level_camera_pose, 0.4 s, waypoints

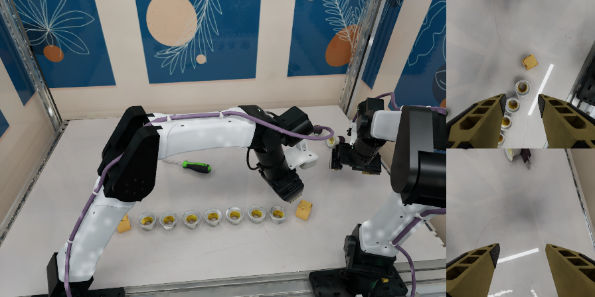R 360 591 623, 10 91 40, 98 -1 -22, 67. L 149 558 517, 34 92 19, 47 0 -88, 50. Camera 676, 0 64 77, 100 0 0
R590648406510591540598499478067 L537639379534592519547500412050

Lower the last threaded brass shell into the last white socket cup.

R590648406510591540598499478068 L537640379534592518548500412050
